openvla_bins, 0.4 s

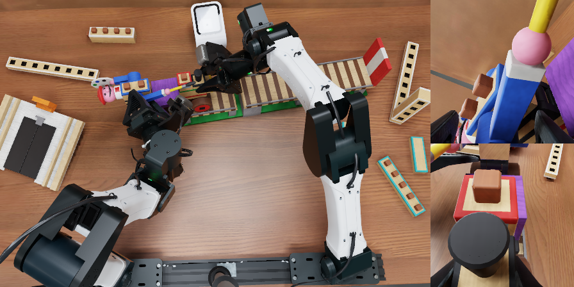R -37 -141 849, -85 31 42, -19 -93 31, 31. L -164 -97 802, -38 -84 39, 45 20 87, 55. Camera 910, 1 -31 -95

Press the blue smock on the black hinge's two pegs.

126 129 128 128 128 128 62 128 128 128 128 128 128 139
